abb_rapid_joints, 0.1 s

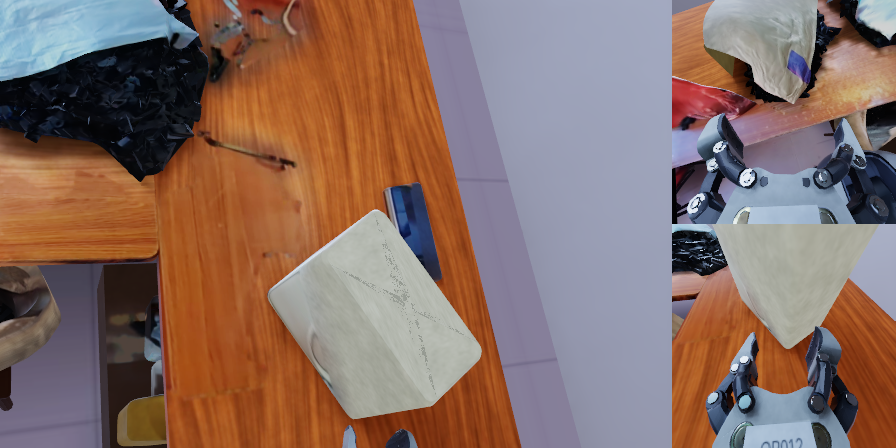R joints -148 -73 141 -85 -62 -40 -27, 145 -603 88, 96 -17 -21, -17 -99 0, 69. L joints 100 -72 -110 -118 57 -24 -62, 454 352 222, 79 -20 -58, -27 -96 -4, 126. Camera 152 -203 869, 32 -43 -84, -16 -90 40
T_ROB_R: MoveAbsJ [-148.4,-72.7,140.8,-85.3,-62.2,-40.2,-26.6], vmax, fine, tool0;
T_ROB_R: g_MoveTo 69.1;
T_ROB_L: MoveAbsJ [99.7,-71.5,-110.1,-118.4,56.7,-23.6,-61.7], vmax, fine, tool0;
T_ROB_L: g_MoveTo 126.2;

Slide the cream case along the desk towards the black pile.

T_ROB_R: MoveAbsJ [-148.0,-70.4,140.0,-83.8,-60.5,-39.3,-26.3], vmax, fine, tool0;
T_ROB_R: g_MoveTo 68.5;
